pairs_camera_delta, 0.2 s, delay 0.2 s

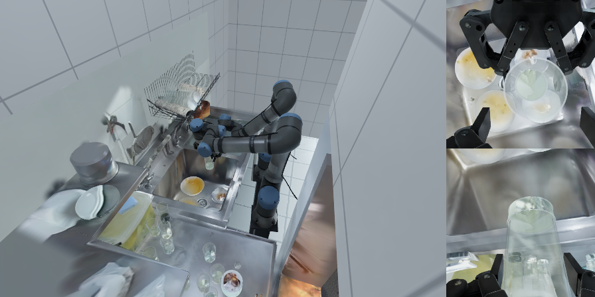R -92 74 1540, -36 93 -1, 87 32 -38, 62. L -108 46 1482, 12 58 81, 87 34 -37, 87. Camera 1604, 0 -76 -66

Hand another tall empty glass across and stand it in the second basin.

R: position x=+1 y=-8 z=+0 rotation rx=+0.0 ry=-0.2 rz=+0.2 grip=-41 | L: position x=-4 y=-3 z=-10 rotation rx=-0.1 ry=-0.1 rz=+0.0 grip=+1
